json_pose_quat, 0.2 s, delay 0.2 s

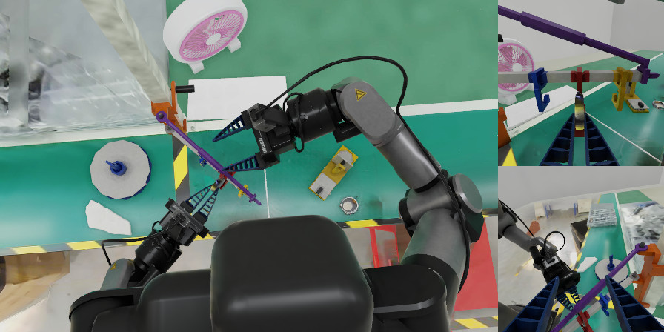R 301 40 316, -26 92 -28, 96 23 -13, 61. L 249 81 138, 72 -69 -2, -69 -72 1, 11. Camera 129 3 1147, 17 -1 -99, -8 -100 0
{"right": {"position": [0.301, 0.040, 0.316], "rotation": [0.500, -0.527, -0.604, -0.328], "gripper": 0.061}, "left": {"position": [0.249, 0.081, 0.138], "rotation": [0.267, 0.665, -0.263, 0.646], "gripper": 0.011}}

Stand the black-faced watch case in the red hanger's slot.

{"right": {"gripper": 0.062}, "left": {"position": [0.254, 0.075, 0.134], "rotation": [0.268, 0.664, -0.264, 0.646], "gripper": 0.000}}
